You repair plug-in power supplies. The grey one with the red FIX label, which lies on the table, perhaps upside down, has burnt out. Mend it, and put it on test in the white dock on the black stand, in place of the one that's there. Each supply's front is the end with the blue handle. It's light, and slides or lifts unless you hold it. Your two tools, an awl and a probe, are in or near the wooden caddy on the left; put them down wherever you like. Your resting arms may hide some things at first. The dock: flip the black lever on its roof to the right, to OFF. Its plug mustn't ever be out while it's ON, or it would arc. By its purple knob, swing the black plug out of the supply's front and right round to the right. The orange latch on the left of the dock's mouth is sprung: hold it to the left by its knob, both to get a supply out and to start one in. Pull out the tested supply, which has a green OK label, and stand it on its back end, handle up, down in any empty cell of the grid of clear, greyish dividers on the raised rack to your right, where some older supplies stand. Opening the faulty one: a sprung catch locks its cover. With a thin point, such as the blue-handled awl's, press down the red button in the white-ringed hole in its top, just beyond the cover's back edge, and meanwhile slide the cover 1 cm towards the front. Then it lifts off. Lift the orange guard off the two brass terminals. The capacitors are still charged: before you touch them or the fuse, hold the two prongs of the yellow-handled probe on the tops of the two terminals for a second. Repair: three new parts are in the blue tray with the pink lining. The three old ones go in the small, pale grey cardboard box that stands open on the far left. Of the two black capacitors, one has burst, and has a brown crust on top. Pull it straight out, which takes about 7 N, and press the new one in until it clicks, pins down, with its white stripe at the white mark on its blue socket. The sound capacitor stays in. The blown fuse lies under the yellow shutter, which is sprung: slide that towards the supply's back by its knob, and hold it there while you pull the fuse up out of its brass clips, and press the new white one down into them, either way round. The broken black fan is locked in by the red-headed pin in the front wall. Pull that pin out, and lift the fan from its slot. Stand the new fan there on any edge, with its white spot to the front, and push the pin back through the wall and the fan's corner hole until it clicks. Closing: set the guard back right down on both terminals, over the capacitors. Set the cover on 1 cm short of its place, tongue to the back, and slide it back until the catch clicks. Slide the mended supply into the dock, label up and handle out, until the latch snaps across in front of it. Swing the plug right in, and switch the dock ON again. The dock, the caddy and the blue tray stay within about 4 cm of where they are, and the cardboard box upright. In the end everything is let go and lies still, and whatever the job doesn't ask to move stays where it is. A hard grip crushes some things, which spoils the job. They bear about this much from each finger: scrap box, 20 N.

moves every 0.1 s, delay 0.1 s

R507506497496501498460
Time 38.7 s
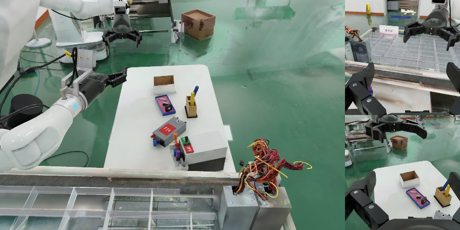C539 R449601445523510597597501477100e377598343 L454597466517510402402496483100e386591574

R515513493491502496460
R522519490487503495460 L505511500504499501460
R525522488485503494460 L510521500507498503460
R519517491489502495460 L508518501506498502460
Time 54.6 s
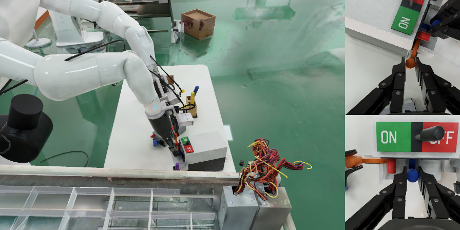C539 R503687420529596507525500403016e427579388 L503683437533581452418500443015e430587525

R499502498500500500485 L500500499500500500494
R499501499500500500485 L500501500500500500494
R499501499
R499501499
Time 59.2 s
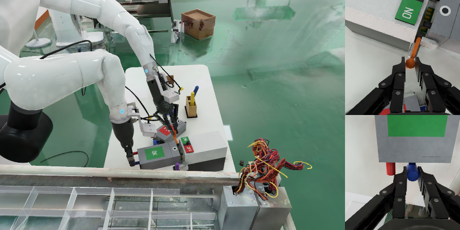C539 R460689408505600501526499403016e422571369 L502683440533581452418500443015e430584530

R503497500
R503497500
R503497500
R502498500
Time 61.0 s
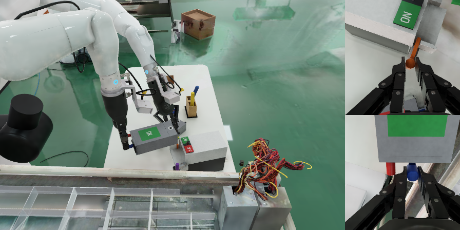C539 R458660404503600499537498407016e421549367 L502683439533581452418500443015e431584528

R496474485498487504490 L502500493
R499477487498490503490 L502500493
R496480485497491503490 L501500497501500500518
R495476481496487504490e498476510 L501500499501500500518
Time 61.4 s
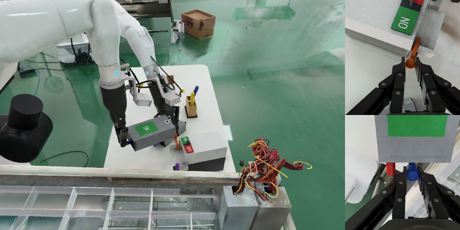C539 R457651398499600497551498414016e420541369 L503683437533581452418500443017e431584526

R497480484497490503490e498476511 L502497496499500499513
R497483481496492503490 L502493492
R494482474493490504490 L502494493
R495484475493492504490 L502494493e502494499
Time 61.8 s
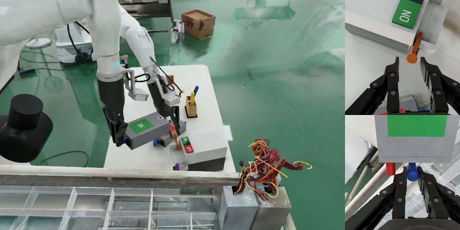C539 R455643390495599490565496424016e420533373 L502684438533582453418500443031e431584526

R495487475492492504490 L498484501e502487510
R493487470491492504490 L493475511
R494488472492493503490 L494478517
R494490473492494503490 L499486525503501498500
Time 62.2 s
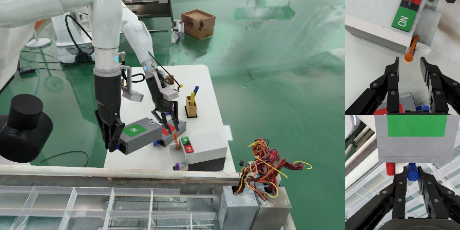C539 R453637378492597478575492434016e420527378 L501677440533581452418500443031e432580531

R493490472491493504490 L502490532505502497500
R494490471490493505490 L505491537506501497500
R497493481494496503490 L503495523504501498500
R496493482494496503490 L504497523504501498500
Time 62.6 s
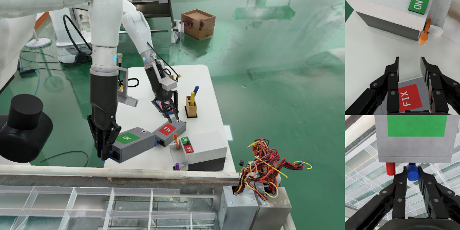C539 R450633368489593466582489443016e420524383 L501673452535583457417506445031e431574538

R494491475493494504490 L505498529505502498500
R494490471491493505490 L509497537506502497500
R496493480493496503490e499493510 L505498525504500498500
R496493481494496503490 L504498524504501498500
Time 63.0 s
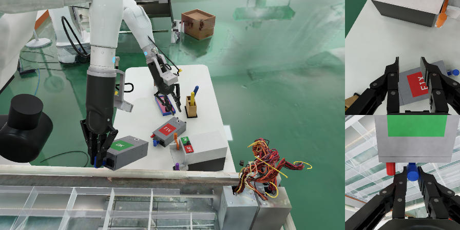C539 R448630358487589456586489451016e420522385 L504672463537585462416513447031e429572543

R495490475493494505490 L506498529505502498500
R494489469491494506490 L509498537506501498500
R495493479493496504490 L505498525504501498500
R495494479493496504490e500496509 L505498524504501498500
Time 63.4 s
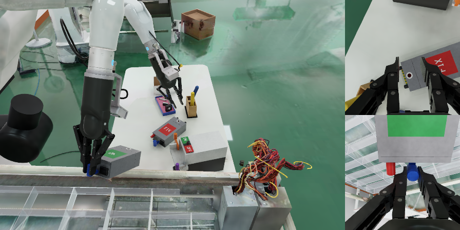C539 R447626349485584447591490459016e420522388 L506671475539586467415520451031e428569547

R494492473492495505490e500496510 L506498530505502498500
R495490469491495505490 L508497536506501498500
R497493479494496504490 L505498525504500499500
R496494477493496504490 L505498524504501499500e496500506
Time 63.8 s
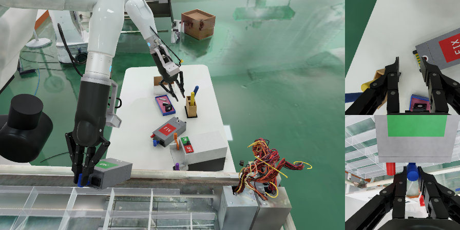C539 R445624339484577438594492466016e420521390 L509671487541587473415526455031e426567550

R494493470491495505490 L506498530505502498500e495500508
R493492465490495505490 L508498537506501498500
R496495476493497503490 L506498525504500499500
R495497474492497503490e502503503 L506497524504500499500
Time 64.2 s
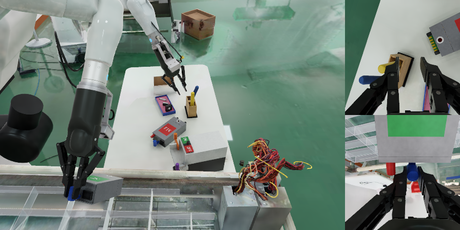C539 R443621328484568429596495473016e421522390 L512670499542588479414531459031e425566553

R495497467490496504490e503505501 L506498529505502498500
R493495463489495505490 L508498536506502498500
R496496475493497502490 L505498523504501499500
R495498474493497502490 L504498516503500499500
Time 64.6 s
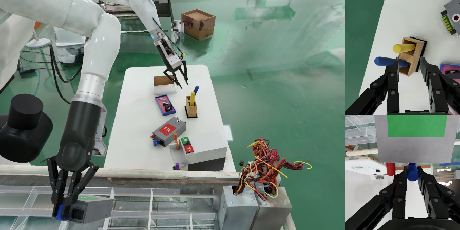C539 R441620316485558420598496479016e422525390 L514669511544589484414536465031e423565555

R496498467490496502490 L504499517503501499500
R493499462489496503490 L505498522504501499500
R496499475493498502490e503516486 L503498514
R496499475493498502490e503519483 L501499504
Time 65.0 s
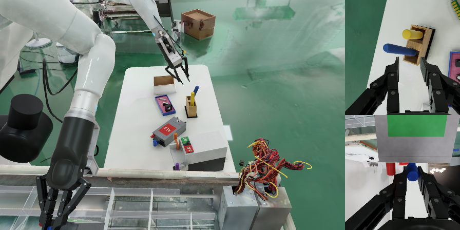C539 R439620304488548413599496485016e424529387 L516668518545589488414539468031e423564556

R495499467490498502490
R492499462489497503490
R496499475492498502490
R496499475492498502490e501521486
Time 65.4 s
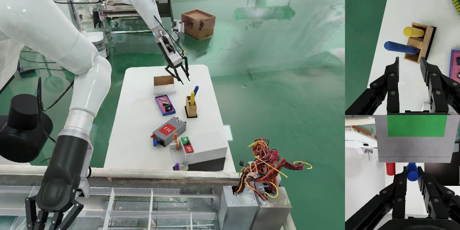C539 R438620293490538408599496488016e425537383 L516668519545589488414539468031e423564556

R497498468490497501490e500527482
R491499462489497502490
R495498475493497502490
R496498475493497502490
